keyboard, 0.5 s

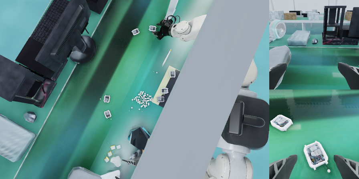R 139 1304 599, -60 70 40, 55 0 83, 62. L -63 1081 -231, -88 26 40, 41 0 91, 82. Camera 1336, 0 99 15, 100 0 0

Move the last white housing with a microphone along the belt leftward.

R> a13 f15 w10 x8
